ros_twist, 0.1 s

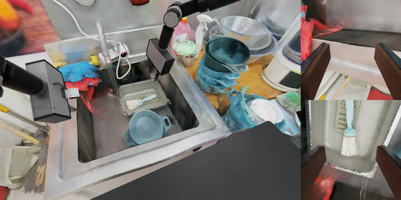R 631 -243 268, 16 15 -98, -97 -13 -18, 48. L 495 114 379, 41 -9 -91, -91 4 -42, 41. Base. Head -22 53. Camera 130 -22 772, 56 -23 -79, -37 -93 1

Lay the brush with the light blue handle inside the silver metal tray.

right_twist: {linear: {x: 0.000, y: 0.000, z: 0.000}, angular: {x: 0.00, y: 0.00, z: 0.00}}
right_gripper: {position: 0.047}
left_twist: {linear: {x: 0.000, y: 0.000, z: 0.000}, angular: {x: 0.00, y: 0.00, z: 0.00}}
left_gripper: {position: 0.040}
cmd_vel: {linear: {x: 0.000, y: 0.000}, angular: {z: 0.00}}
head: {pan: 0.00, tilt: 0.00}
